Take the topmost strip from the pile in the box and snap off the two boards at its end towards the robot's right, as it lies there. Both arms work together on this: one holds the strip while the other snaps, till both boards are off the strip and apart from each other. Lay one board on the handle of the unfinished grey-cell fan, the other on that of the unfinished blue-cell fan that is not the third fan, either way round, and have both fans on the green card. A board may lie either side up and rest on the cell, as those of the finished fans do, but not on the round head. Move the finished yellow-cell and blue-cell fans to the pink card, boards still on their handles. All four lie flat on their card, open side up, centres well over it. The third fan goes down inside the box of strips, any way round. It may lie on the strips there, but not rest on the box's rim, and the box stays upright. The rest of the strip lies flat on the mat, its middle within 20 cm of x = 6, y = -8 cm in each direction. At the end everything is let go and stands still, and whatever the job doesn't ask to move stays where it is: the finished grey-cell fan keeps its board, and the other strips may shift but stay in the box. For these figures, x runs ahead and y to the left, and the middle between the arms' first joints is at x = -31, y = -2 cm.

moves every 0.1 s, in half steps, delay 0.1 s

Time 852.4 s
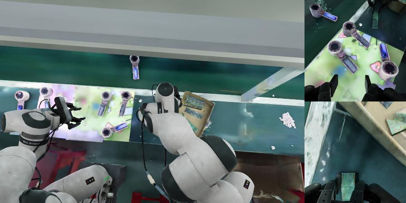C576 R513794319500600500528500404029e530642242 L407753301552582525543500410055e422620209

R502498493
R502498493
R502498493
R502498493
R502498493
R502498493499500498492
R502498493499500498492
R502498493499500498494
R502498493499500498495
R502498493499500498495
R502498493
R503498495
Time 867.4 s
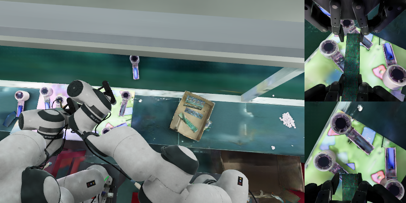C576 R433762314509599504543500410040e510656233 L414765304552582524542500409028e417620222

R504500499
R504500499
R504500499
R504500499
R504500499
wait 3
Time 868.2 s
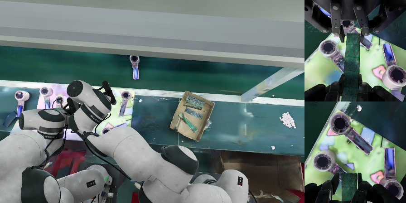C576 R434762314509599504542500409040e510656233 L414765304552582524542500409028e417620222

hold
R503504500
R503508500
R503508500
R503508500
R503508500
R503508500
R503508500500500500460
R501506502500500500460
R500504503501500502464
R498504501501500502472
R497502503501500502472
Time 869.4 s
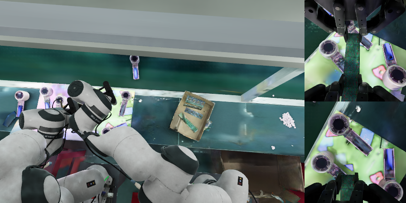C576 R434763314510599504542499409028e510656233 L414766305552582524542500409028e417620222

R497502503501500502472
R497502503
R497502503
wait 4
R500502500498500504490
R500500500495500510490
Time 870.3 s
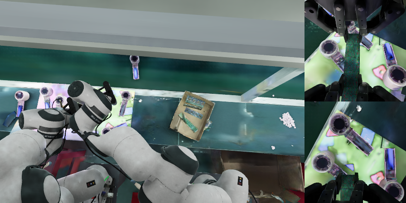C576 R434763314509599504542500409028e511656233 L414766305552582524542500409028e417620222

R500500500490500519490
R502498499485498529490
R500494497480498538490
R502490496478498545490
R500486494478498548490
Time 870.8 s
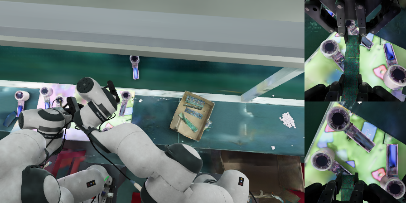C576 R434765314497600499541500409028e513653235 L414765305552582524542500409028e417620222

R500484494478496548490 L503502497
R500482494480496547490 L503502497
R500482494481496545490 L502502496
R498482494484496540490 L502502496
R498480494488496535490 L502502496
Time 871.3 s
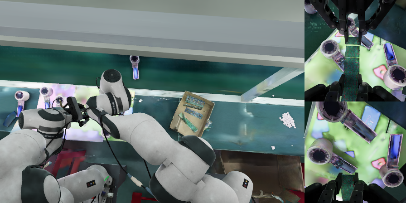C576 R433765314471594486541499409028e521649240 L414765305552582524542500409028e417620222

R500478497491496526490
R502476499494496521490
R503476497496496514490
R507476496498496510490 L500498503
R510476496499496508490 L498496504
